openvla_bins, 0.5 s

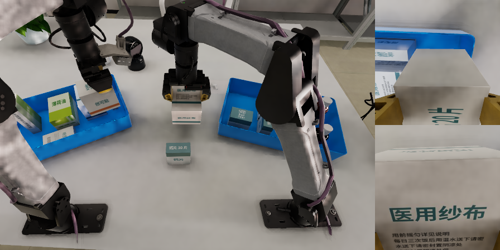R -3 -85 571, 0 58 81, 100 0 0, 84. L -248 -124 524, -1 58 81, 50 71 -50, 64. Camera 540, 1 -58 -82

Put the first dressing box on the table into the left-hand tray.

116 139 137 128 127 126 114 124 131 132 128 130 131 64
